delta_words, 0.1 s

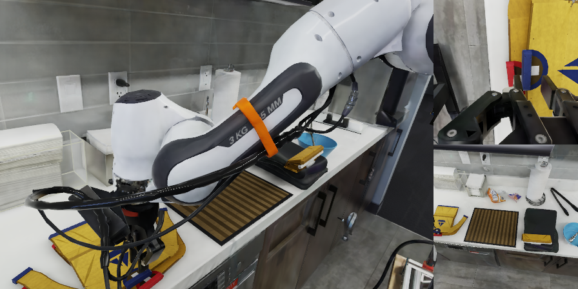R -107 472 448, 0 100 0, -70 0 72, 28. Camera 538, 4 41 91, 99 -11 0

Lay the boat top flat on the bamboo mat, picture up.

R down 26 near 2 tipaway 0 close 1
